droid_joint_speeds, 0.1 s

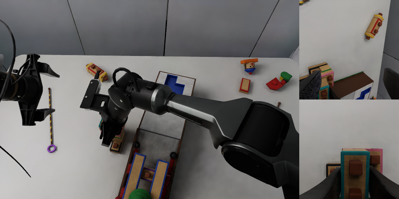R joints 56 125 -100 3 50 -24, 279 123 97, 15 30 -94, 97 -21 9, 31. L joints 5 72 -50 -25 45 -67, 310 267 211, 52 -22 -83, 85 -2 53, 82. Camera -35 5 665, 58 1 -81, 1 -100 0

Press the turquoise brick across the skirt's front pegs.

[-0.05, 0.16, -0.29, 0.10, 0.33, -0.10, 0.81, 0.00, 0.00, 0.00, 0.00, 0.00, 0.00, 0.12]
